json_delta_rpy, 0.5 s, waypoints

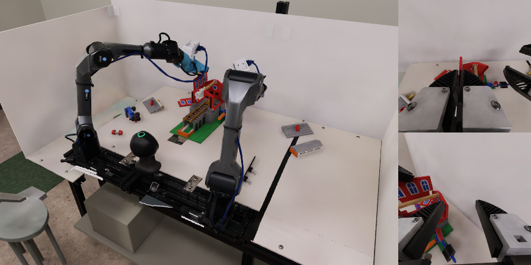R 527 -93 336, 75 62 -25, 66 -71 25, 70. L 481 66 347, 79 -6 -61, -5 -100 3, 5. Camera -543 -509 840, 71 40 -57, 49 -87 0

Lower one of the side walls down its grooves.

{"right": {"position": {"x": -0.1, "y": 0.1, "z": 0.1}, "rotation": {"roll": 0.0, "pitch": 0.0, "yaw": 0.1}}, "left": {"position": {"x": -1.7, "y": -0.7, "z": -3.7}, "rotation": {"roll": 1.7, "pitch": 0.2, "yaw": 0.6}, "grip": 0.00}}
